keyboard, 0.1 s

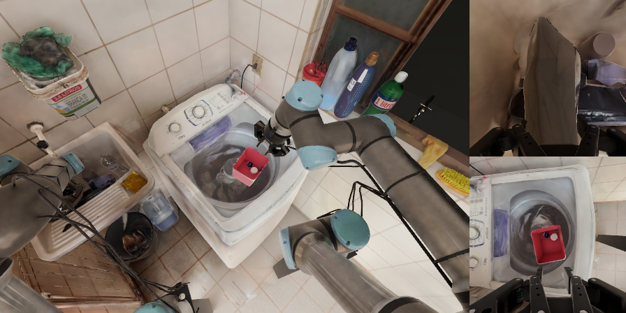R 101 648 438, -18 97 19, 67 26 -70, 36. L -725 931 344, 4 100 -4, 72 0 69, 73. Camera 1081, 0 85 53, 100 0 0

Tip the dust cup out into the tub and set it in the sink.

R> x1 L> z15
